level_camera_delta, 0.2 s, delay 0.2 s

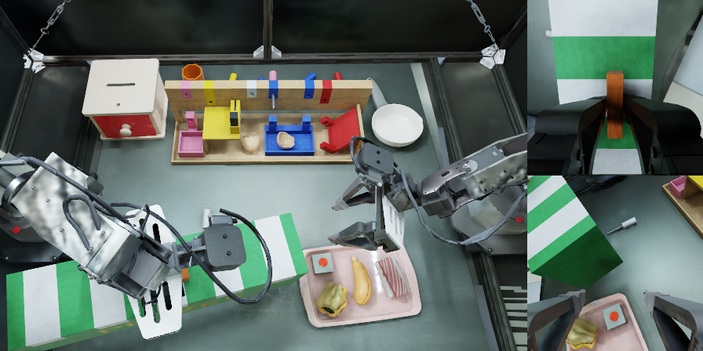R 129 624 220, -76 65 -4, 21 31 93, 63. L -134 553 110, 2 100 8, 26 8 -96, 14. Camera 770, 0 90 44, 100 -1 0

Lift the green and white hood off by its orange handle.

R500500500500500500500 L485536449493529483486
